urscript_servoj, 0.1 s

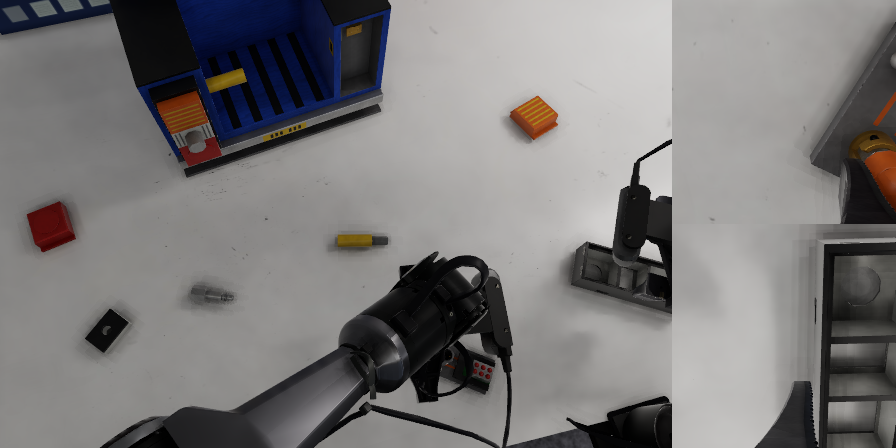R joints -15 75 -38 0 58 -73, 187 -343 73, 0 0 -100, 86 -52 0, 71. L joints -63 114 -79 0 58 35, 171 -47 37, 0 -2 -100, -99 15 -1, 20. Camera 91 66 683, 36 -9 -93, -24 -97 0
servoj([-0.2593, 1.3086, -0.6707, -0.0004, 1.0067, -1.2671]) # right
rq_move(74) # right
servoj([-1.0956, 1.9846, -1.3707, 0.0058, 1.0060, 0.6078]) # left
rq_move(203) # left

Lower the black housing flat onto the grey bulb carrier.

servoj([-0.2470, 1.3523, -0.6277, -0.0136, 0.9267, -1.2530]) # right
rq_move(72) # right
servoj([-1.0946, 2.0077, -1.3566, 0.0016, 1.0001, 0.6107]) # left
rq_move(234) # left
